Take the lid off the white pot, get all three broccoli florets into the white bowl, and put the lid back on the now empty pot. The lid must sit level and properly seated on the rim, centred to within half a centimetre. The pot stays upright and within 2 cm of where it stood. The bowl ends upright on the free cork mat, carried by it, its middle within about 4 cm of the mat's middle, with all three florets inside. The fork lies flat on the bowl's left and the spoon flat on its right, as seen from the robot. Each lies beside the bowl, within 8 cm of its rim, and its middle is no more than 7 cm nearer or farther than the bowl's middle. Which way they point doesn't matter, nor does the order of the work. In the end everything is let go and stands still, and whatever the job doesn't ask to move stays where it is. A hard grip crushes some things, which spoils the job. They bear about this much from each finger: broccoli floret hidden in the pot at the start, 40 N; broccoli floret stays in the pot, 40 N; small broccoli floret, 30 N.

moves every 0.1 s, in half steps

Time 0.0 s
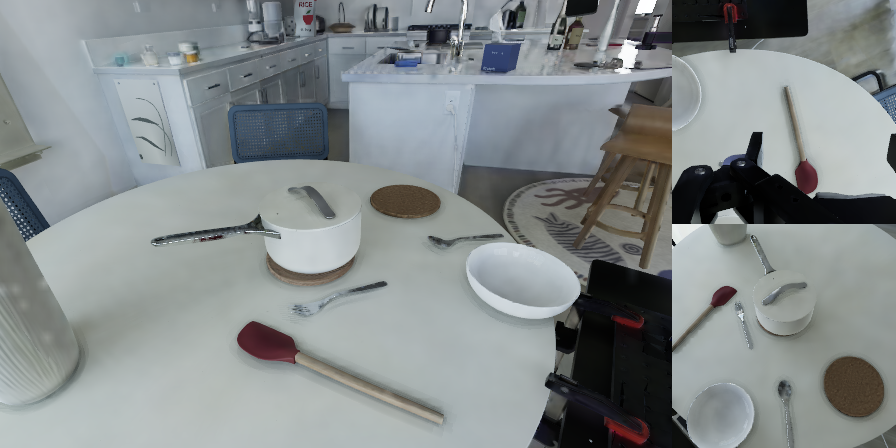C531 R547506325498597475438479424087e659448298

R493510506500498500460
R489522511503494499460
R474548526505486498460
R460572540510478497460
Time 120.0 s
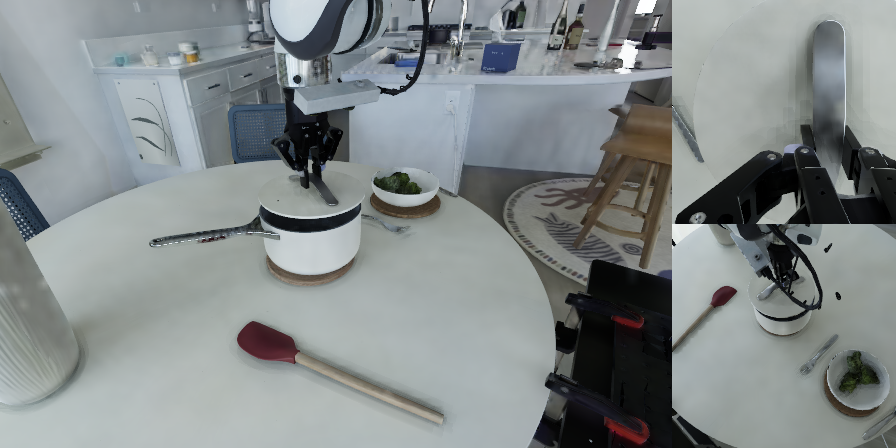C531 R489574402500600500419500441022e582464339

R487508510
R490494509
R491488507
R493488506
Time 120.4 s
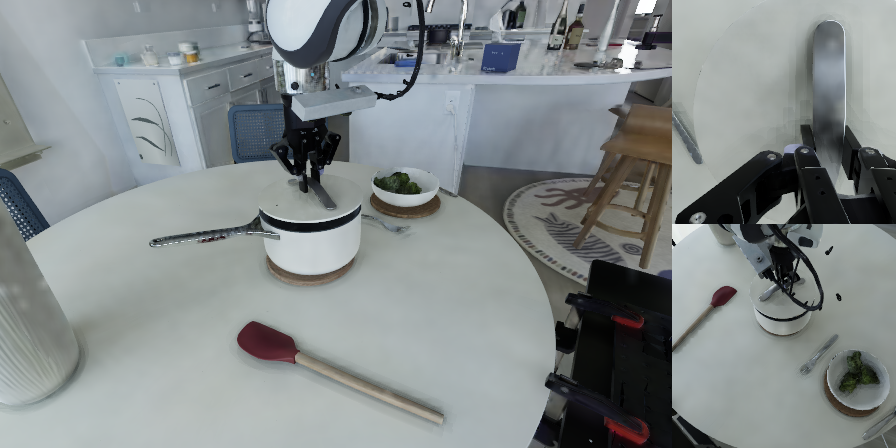C531 R488575402501600500419501441022e581465340

R494490504
R496492505
R497496503
hold
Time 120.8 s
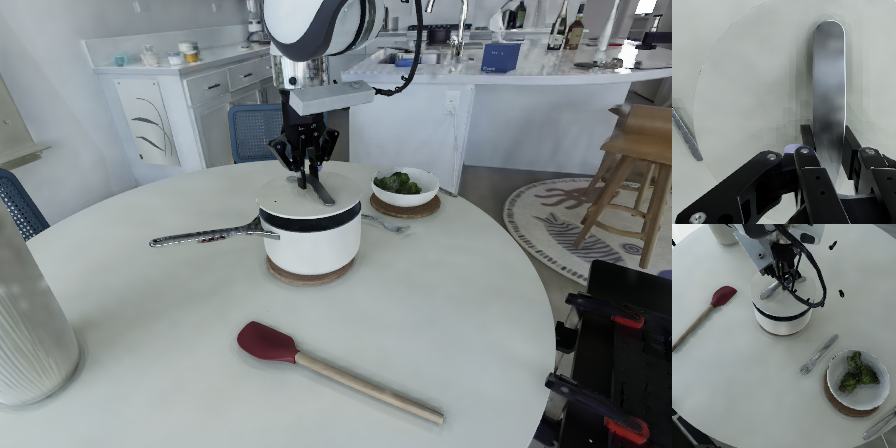C531 R487574403501600499420500441022e581465341

hold
hold
hold
hold
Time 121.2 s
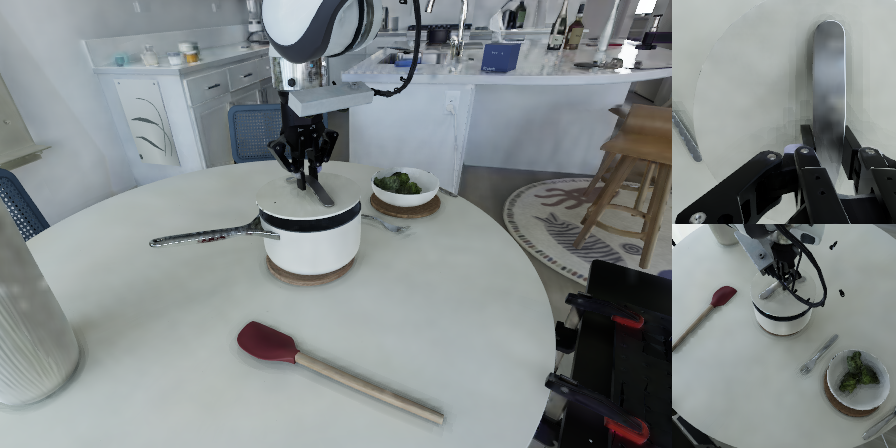C531 R487574403501600499420501441022e580466341

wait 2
R501508503
R501518503
R501522503
R501524503
R499524504
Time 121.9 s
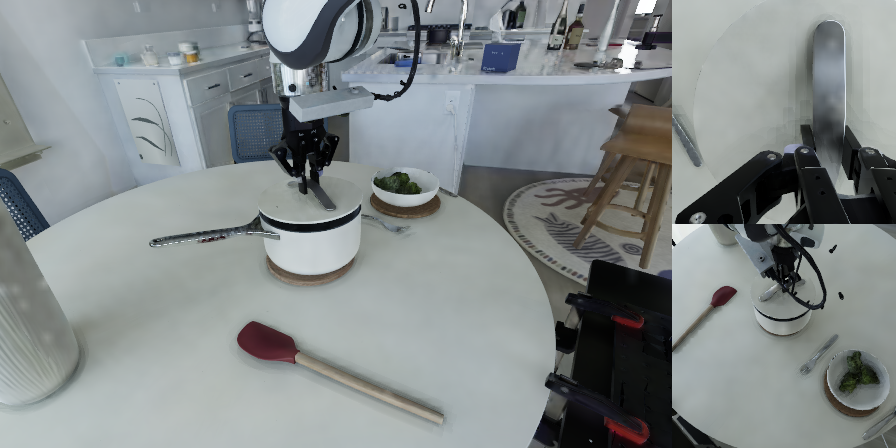C531 R488577402503600499420501441022e580467341

R496522505
R494524504
R494524504
R494520504
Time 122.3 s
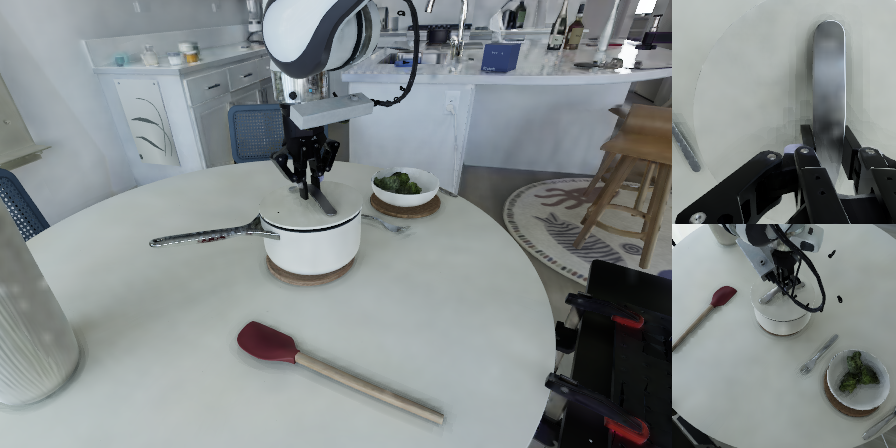C531 R488579402503600499420502441022e579468342

R494514504
R494508504502500505490
R494506504502500505490
R494506504
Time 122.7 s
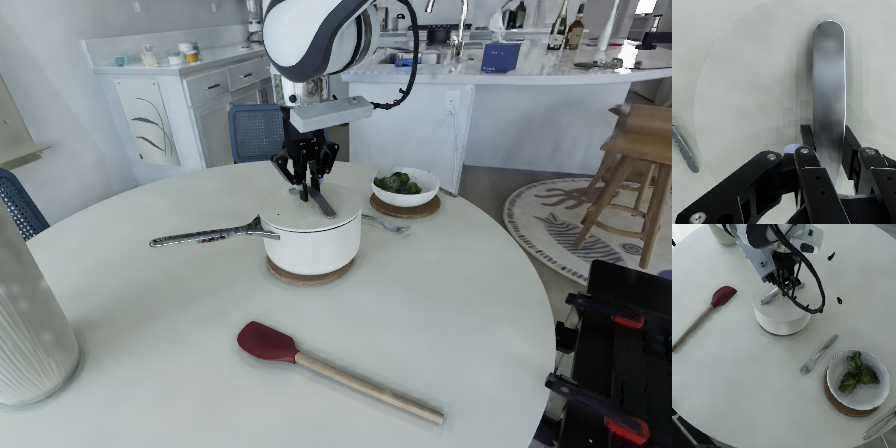C531 R488580403503600499420502441022e579468342

R495506502
R497506501
R501504498
R503502497
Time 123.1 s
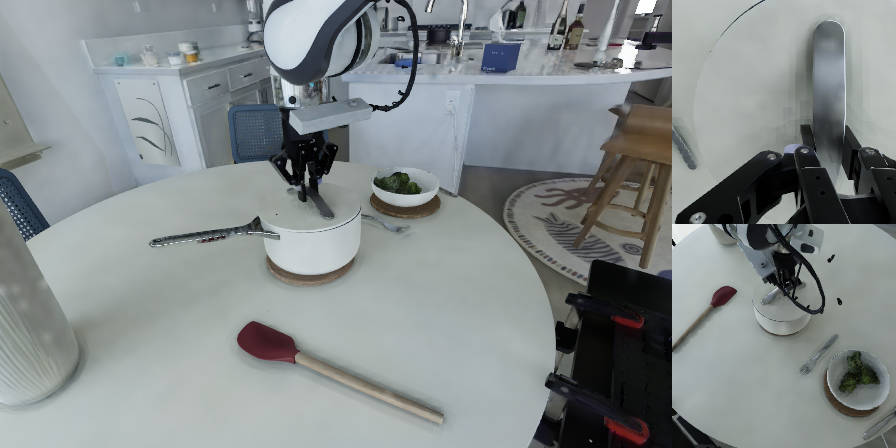C531 R487581403502600500420501440022e578468342

hold
hold
hold
hold
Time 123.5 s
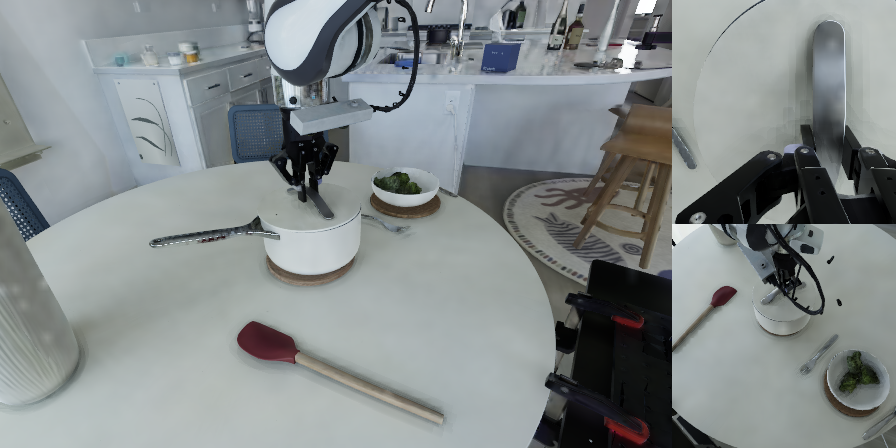C531 R487581403501600500420501440022e579468342

hold
hold
hold
hold
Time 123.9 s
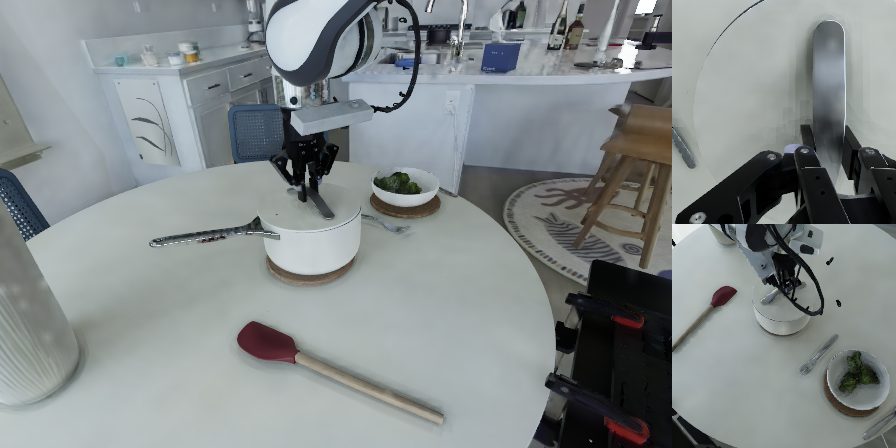C531 R487581403500600500420500440022e579468342

hold
R503500497498500499526
R503500497498500499526
R503500497498500499526
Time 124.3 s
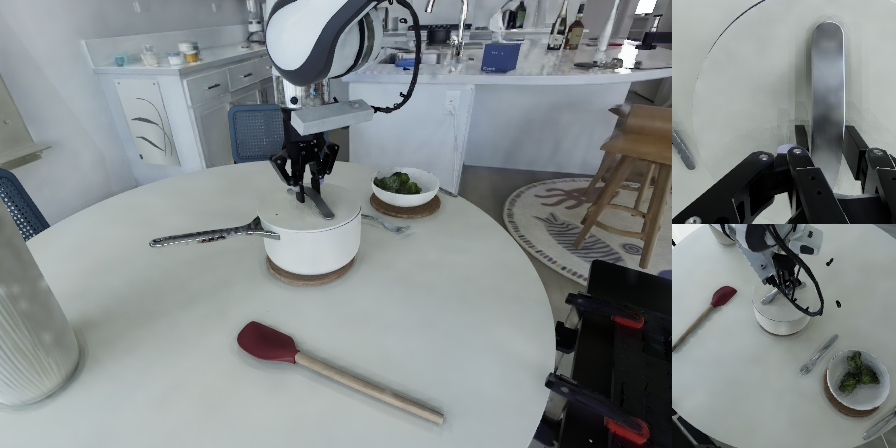C531 R487581403500600500420500441035e579468342

R503500499501500498518
R502500501501500498509
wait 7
R502488501
R502476501
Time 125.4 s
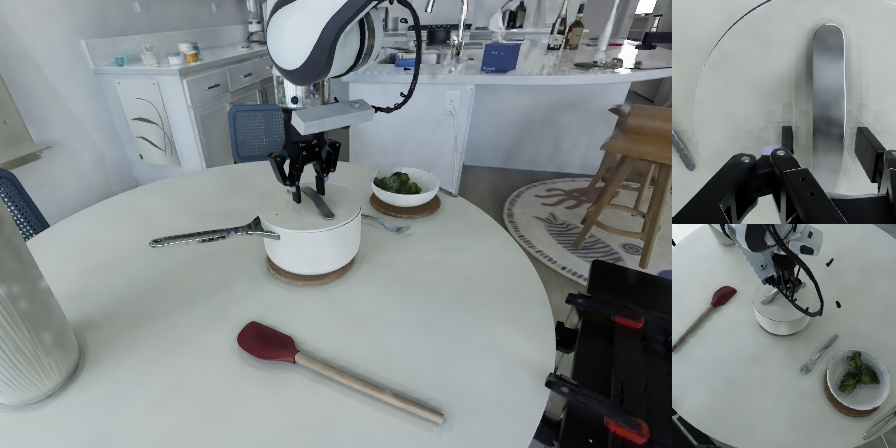C531 R487581403500600499420500441048e579467342

R503446499
R504418500
R519392490
R533376481
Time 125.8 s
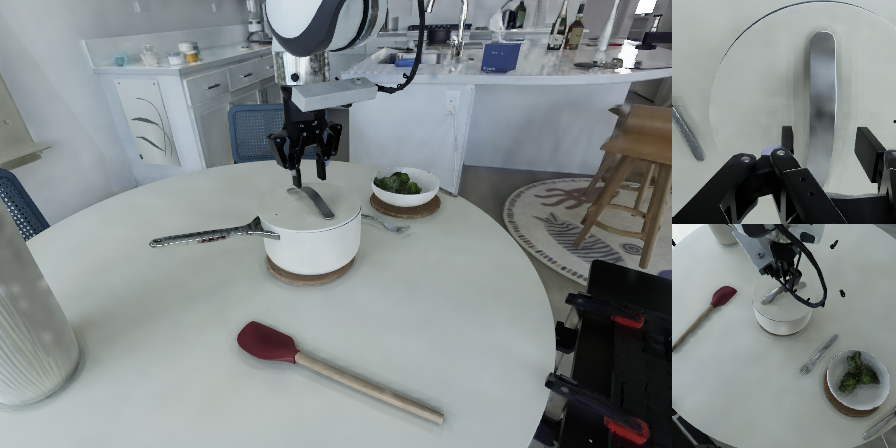C531 R489570402501600499420500440048e583463340

R543386474
R553402469
R548434472
R542456476
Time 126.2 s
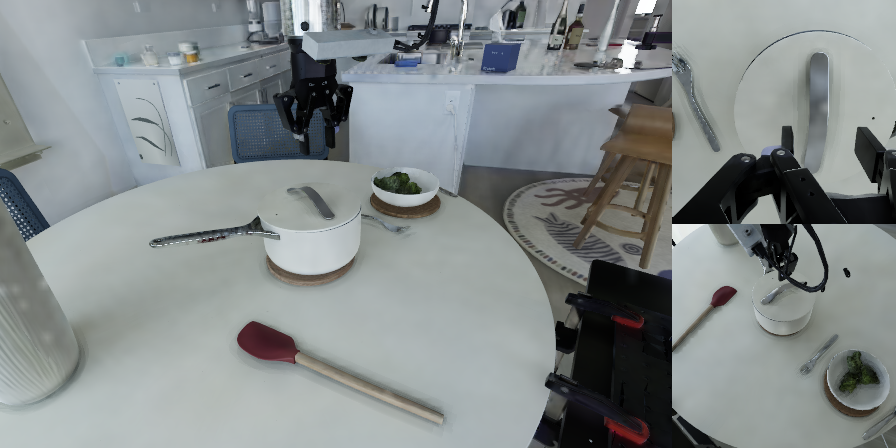C531 R494555398500600499421500439048e591456336

R529480486
R518494492
R510502497
R506504500
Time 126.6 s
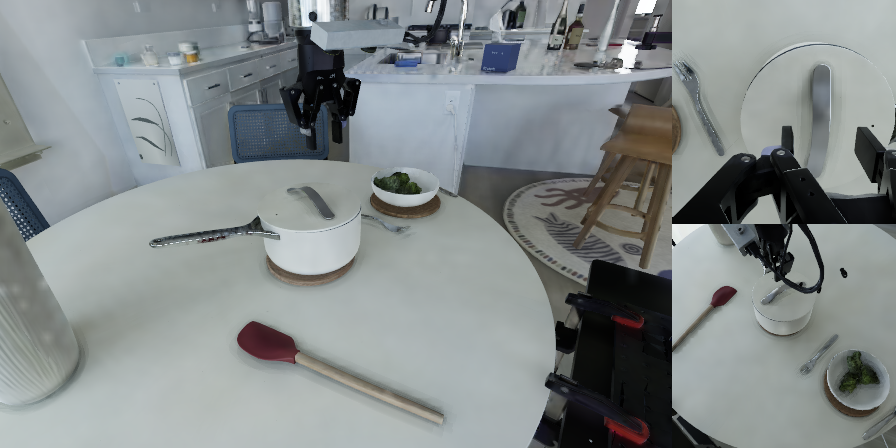C531 R497553397501600499421500439048e594454335

R504502501
hold
hold
hold
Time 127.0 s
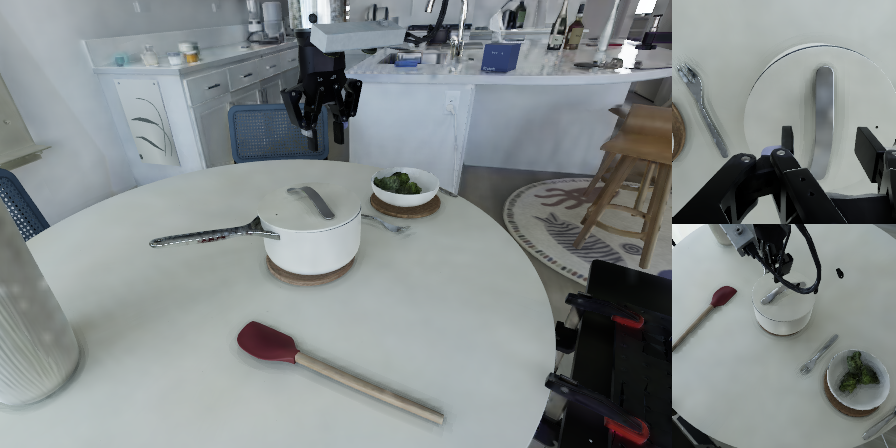C531 R497553397502600499420501441048e594454334

hold
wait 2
R497502501
R497502501
hold
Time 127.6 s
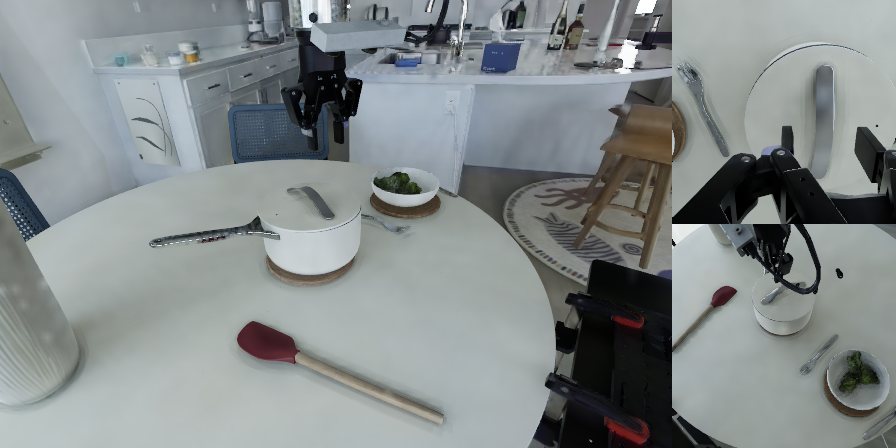C531 R497553397501600500419501441048e594454334

hold
hold
hold
hold
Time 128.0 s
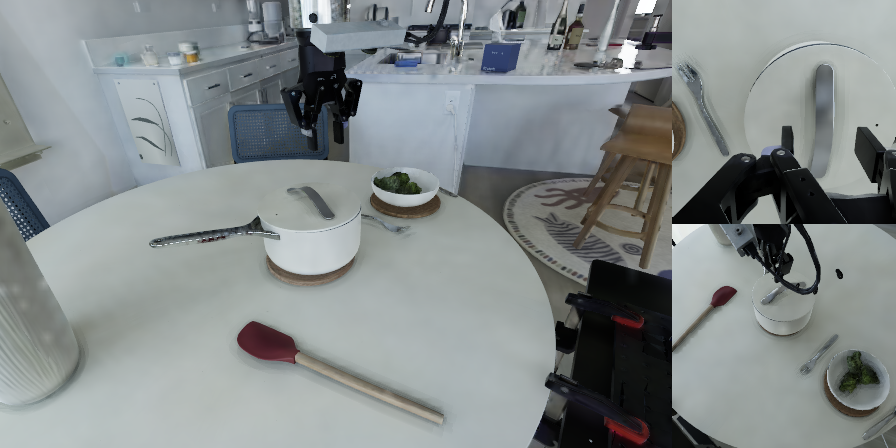C531 R497553397501600500419501441048e594454334

hold
hold
hold
hold
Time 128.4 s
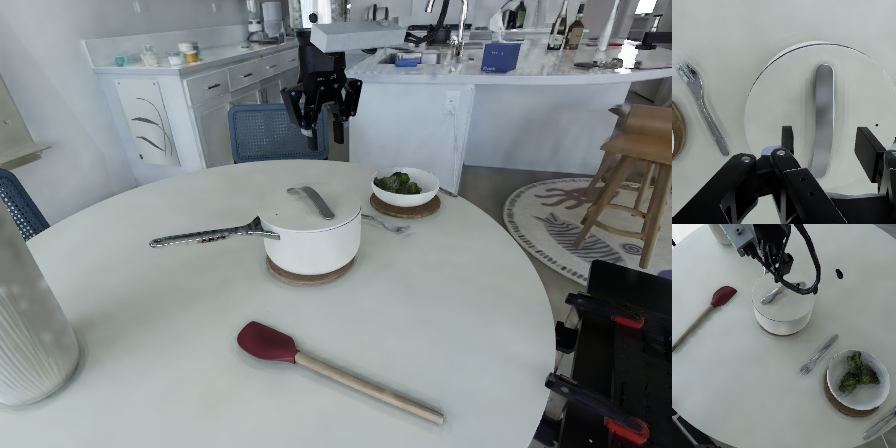C531 R497553397501600500419501441048e594454334

hold
hold
hold
hold
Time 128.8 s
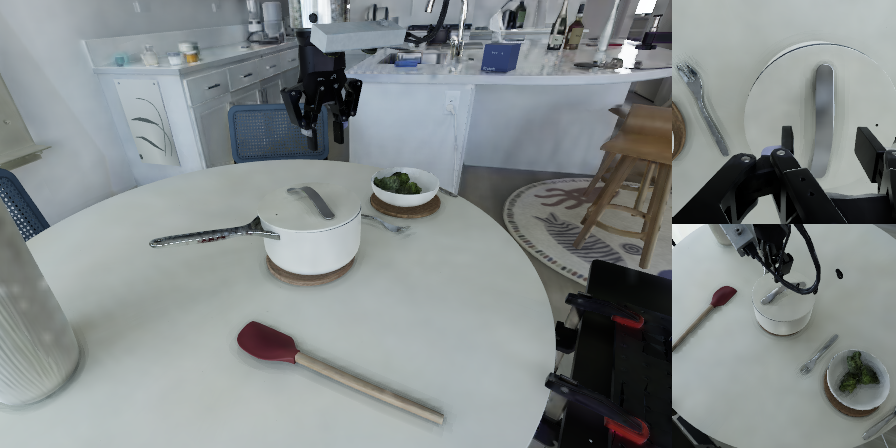C531 R497553397501600500419501441048e594454334

done
